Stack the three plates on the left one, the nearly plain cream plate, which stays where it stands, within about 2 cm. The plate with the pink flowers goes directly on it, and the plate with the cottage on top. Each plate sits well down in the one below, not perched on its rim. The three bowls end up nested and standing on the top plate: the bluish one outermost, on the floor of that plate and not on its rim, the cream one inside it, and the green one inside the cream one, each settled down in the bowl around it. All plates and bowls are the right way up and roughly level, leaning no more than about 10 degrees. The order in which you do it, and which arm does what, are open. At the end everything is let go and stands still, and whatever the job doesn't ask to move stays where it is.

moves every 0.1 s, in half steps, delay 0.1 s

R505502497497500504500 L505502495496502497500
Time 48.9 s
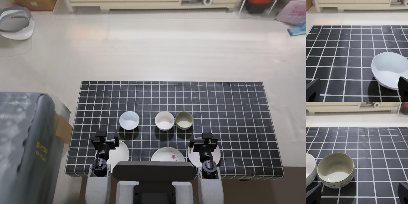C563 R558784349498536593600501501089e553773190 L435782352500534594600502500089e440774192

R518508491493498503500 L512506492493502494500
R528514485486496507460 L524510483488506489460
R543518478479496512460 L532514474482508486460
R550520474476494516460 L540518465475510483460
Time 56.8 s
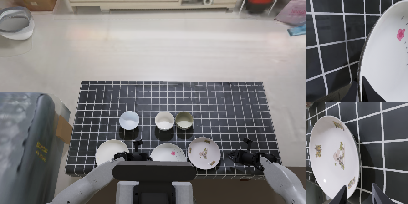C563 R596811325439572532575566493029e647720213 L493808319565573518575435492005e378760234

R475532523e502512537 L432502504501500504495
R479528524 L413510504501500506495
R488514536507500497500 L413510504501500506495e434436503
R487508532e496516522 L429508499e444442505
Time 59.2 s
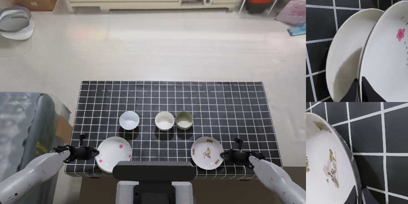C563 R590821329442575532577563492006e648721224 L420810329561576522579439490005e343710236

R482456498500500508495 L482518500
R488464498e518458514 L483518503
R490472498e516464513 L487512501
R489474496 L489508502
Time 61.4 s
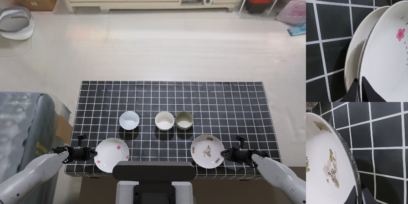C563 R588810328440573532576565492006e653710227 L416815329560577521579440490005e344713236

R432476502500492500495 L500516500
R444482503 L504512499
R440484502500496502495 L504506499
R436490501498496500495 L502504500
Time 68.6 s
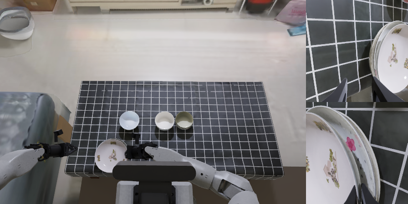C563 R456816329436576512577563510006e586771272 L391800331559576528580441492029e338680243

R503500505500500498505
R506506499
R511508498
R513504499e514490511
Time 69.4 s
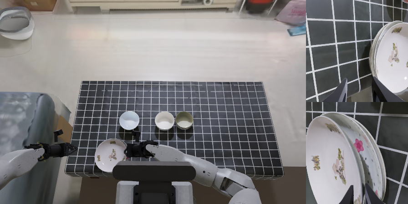C563 R458809330435575513576564510019e590768275 L391800331559576528580441492029e338680243

R552486515504500493511
R559500520504500489500
R571504521507498487500e550466514
R579504524507498485500e556462514
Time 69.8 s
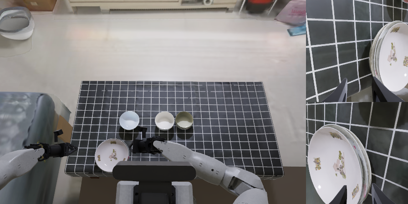C563 R466804334436575515577563512029e597764275 L391800331559576528580441492029e338680243

R587500534510500484500
R586502536510502484500
R587506532510500484500
R559510518505500487500
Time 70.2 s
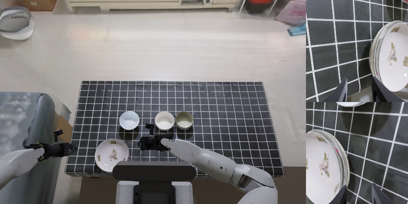C563 R479803339441579519581557517029e606758277 L391800331559576528580441492029e338680243

R561508521505500487500 L505500505502500502500
R571506523507500487500e542464503 L510498512
R584502530509500486500e551458502 L518496514502502502500
R568504528507500487500 L514494511
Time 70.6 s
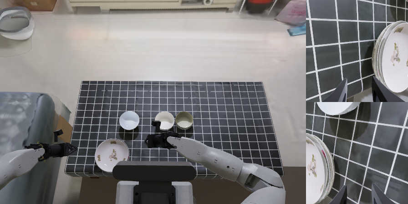C563 R490801343445580523583551521029e613753277 L390800332557578528582443492029e338681243

R567510524507500487500 L526494522502502502500
R574508526507500485500 L536496532501504506500
R584504530510500484500 L551492541503506505500
R563508521505500487500 L539492527
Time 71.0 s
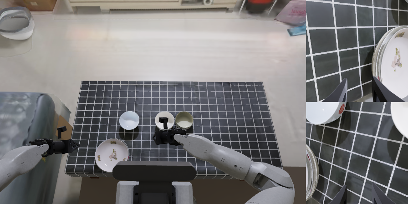C563 R499800348449582526586545523029e619748277 L394800336554580527584447491029e338687242

R567508522505502487500 L541494529502502502500
R572504525507500487500 L549494541503504507500
R584502530509500486500 L562488558505506507500
R567504522507502487500 L555486542504504499500
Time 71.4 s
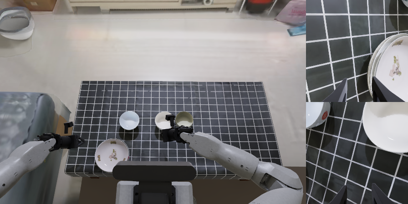C563 R509800352453583530588540526029e624743276 L401799343550583526587452488029e340699241

R567504524507502487500 L549488539504504503500
R572504525507500487500 L548490545502506509500
R584502530507500485500 L559484561506506509500
R565506520505502487500 L554484546506504499500e518540532
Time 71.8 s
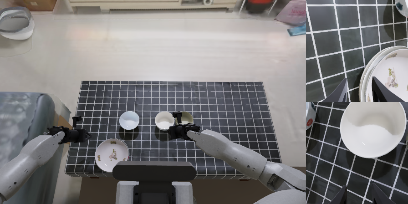C563 R521798357458584534590533530029e630737274 L410797352545585526589457484029e345714244

R571506523507502487500 L547488540504504503500e516526540
R574504526507500487500 L542486545502506509500
R588502530507500485500 L550472574508504512500
R565504522505502487500 L551474558508504502500
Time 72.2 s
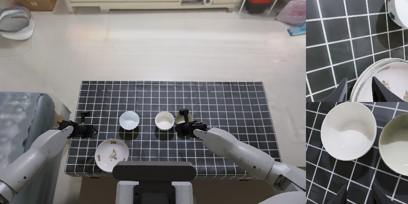C563 R531797361461584538591527532029e634733272 L417797360540588526591464481029e349722250

R573504523505504485500 L553486540504506501500e516514550
R577504524507502485500 L550498537500506508500e518508559
R586502530509500486500 L553486562503504513500e529516576
R565504520504502489500 L546468565507504507500e523508566
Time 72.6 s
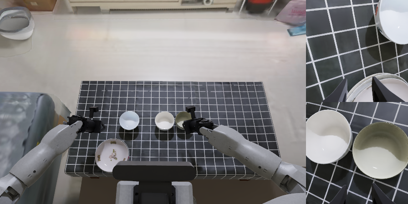C563 R540796365466584542592521533029e638729271 L425799362539589523592465479029e353728257

R567510522505504487500 L558474567507506506500e530516570
R559514522504502489500 L554488556505506507500
R554512525504502489500 L548496547503504505500
R547512520504502491500 L541498531e517498544
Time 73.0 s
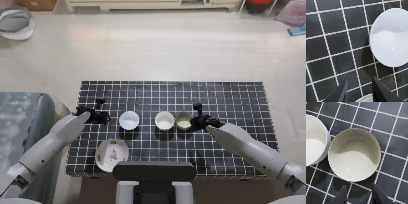C563 R551796371471584547593514534029e640725269 L434796375535590526593471476029e358730268

R534516515502502492500 L528506520502502502500e506484538
R530522512501502494500 L518506522
R526522512501502494500 L506496530
R523520509499502494500 L509496526504500501500e502482529
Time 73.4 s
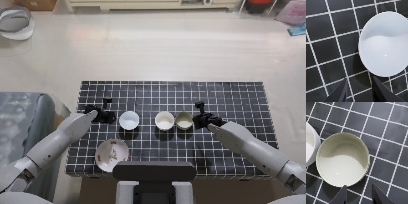C563 R555798374472583548593511534029e640725270 L437799377533591525593473475029e360730274

R520516510501502494500 L516506513e500478529
R521514508501502494500 L514500511
R513518507 L505492517
R511520506e498498510 L505496517e498482518
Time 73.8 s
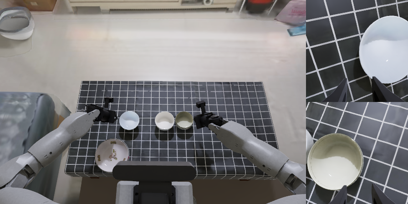C563 R556799375473583548593510534029e640725270 L439801378533591525593473475029e361728278

R509520508e498498512 L507506507e498478520
R513510507 L505500505
R515506507 L501488513
R516504503 L501488513
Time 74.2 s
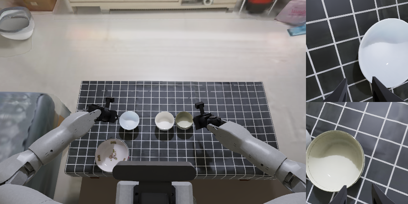C563 R555802375473584548593510535029e639726271 L440802379533591525593473474029e361726280

R516506503 L503494505
R516506501 L502496502
R516506501
R512506500
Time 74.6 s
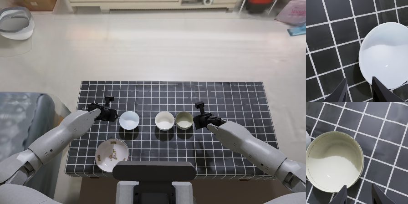C563 R556802375474584548593510535029e639725272 L440802379533591525593473474029e361726280

R508504500
R504504499
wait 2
L505508503
L507518507
L512536513
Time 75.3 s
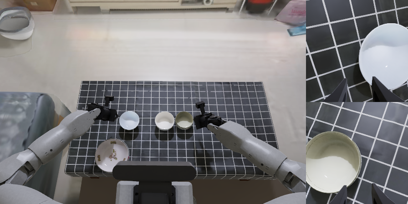C563 R556802376475584548594509534029e639725272 L440802380533591526593473475029e361727281

L523548517e524510532
L528552514e524506534
L523542515
L517522524
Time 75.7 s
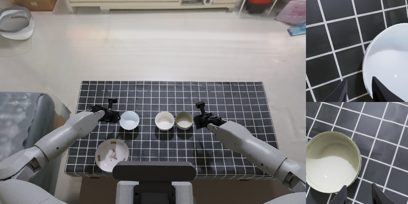C563 R556802376475584548594509534029e639725272 L443813382533591524593473475029e365729285

L512522519
L511522506
L508516502e505490517
L507510497500502500471e501486515
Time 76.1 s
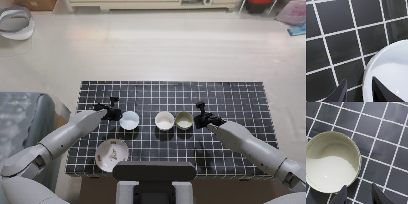C563 R556802376475584548594509534029e639725272 L445816385533591526593473475029e367730287

L499500504500500502471
L498490512502498500485
L498494508
L504496503
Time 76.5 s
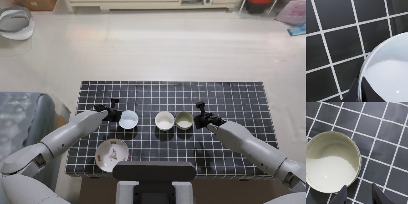C563 R556802376475584548594509534029e639725272 L445817384532591525593474475004e367729289

L504496503
L502482502
L502468502
L504446503
L499430506
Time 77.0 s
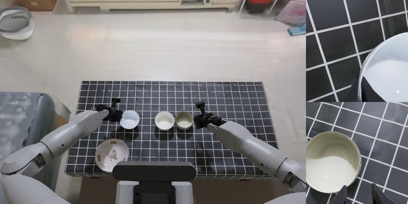C563 R556802376475584548594509534029e639725272 L447813383534591524593473474004e367727289

L493438507e478460506
L495452505e482462507
L494470507
L497486504
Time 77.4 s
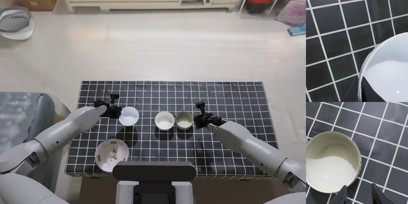C563 R556802376475584548594509534029e639725272 L447804384533591525593473474004e364722290

hold
hold
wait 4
L498498491
L493494482
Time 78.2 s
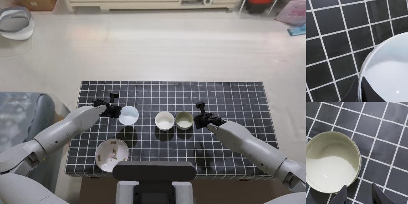C563 R556802376475584548594509534029e639725272 L446803384533591525593474474004e363721288

L483484462
L474478446
L467480434e454460454
L463486433e455458450
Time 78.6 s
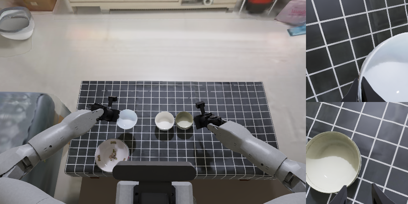C563 R556802376475584548594509534029e639725272 L444799376534591525593473474004e358718284

L466484446
L471488445
L472496439
L471502433
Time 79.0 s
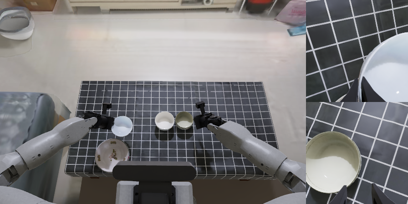C563 R556802376475584548594509534029e639725272 L438796363534591526593473474004e351711274

L466508428
L466508428
L470506430
L469508432
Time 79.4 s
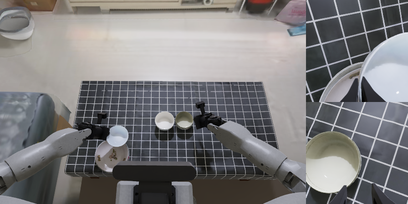C563 R556802376475584548594509534029e639725272 L433798350533591525593473474004e346706265

L469510432
L472510437
L476516448
L482520459
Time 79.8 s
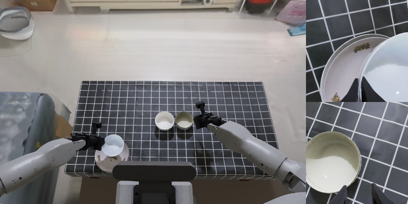C563 R556802376475584548594509534029e639725272 L427800337533591525593473474004e342701255

L488520471
L493516476
L495516485
L498516489
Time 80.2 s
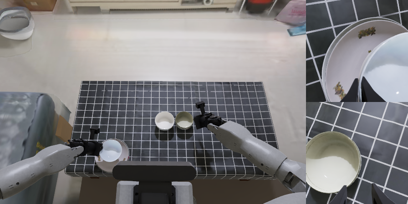C563 R556802376475584548594509534029e639725272 L425803333533591525593473474004e341699252

L498516491
L499518494
L501516496
L501514496
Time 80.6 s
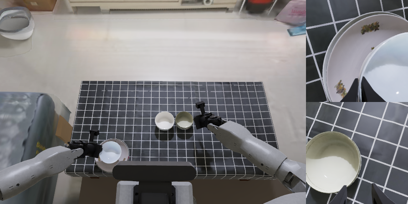C563 R556802376475584548594509534029e639725272 L424805331533591525593474475004e341699252

L501512496
L502510498
L502506498
L504504499
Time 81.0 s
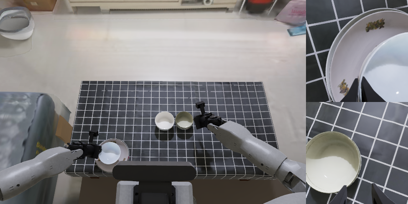C563 R556802376475584548594509534029e639725272 L423807331532591525593474475004e341699252

L504502499
L504502499
L504504499
L504502499
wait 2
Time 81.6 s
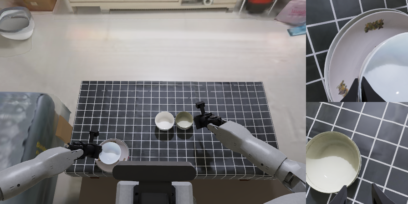C563 R556802376475584548594509534029e639725272 L424807331533591525593474475004e341700252

hold
L502504500
L504508501
L504512501
L504516499
L502512500
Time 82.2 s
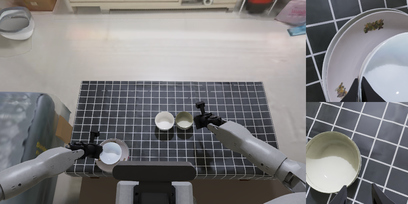C563 R556802376475584548594509534029e639725272 L424809331533591526593474475004e342701253

L500510500
L500504500500500500514
L498502500500500500509
L498502500500500500507
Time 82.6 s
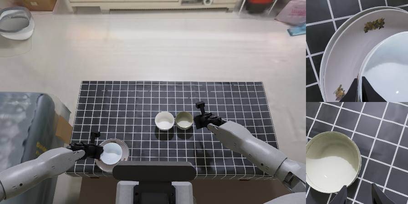C563 R556802376475584548594509534029e639725272 L425810331534591525593473475013e342702253

L496502499
L494496501
L494492501
L491476502
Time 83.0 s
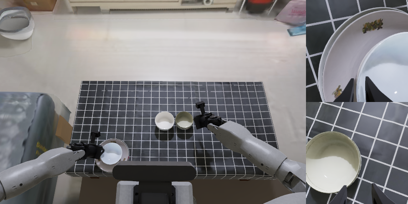C563 R556802376475584548594509534029e639725272 L426809331534590526593472474013e342701253

L489462504
L501448516502500502516
L511444527501502504516
L535452536501504504510
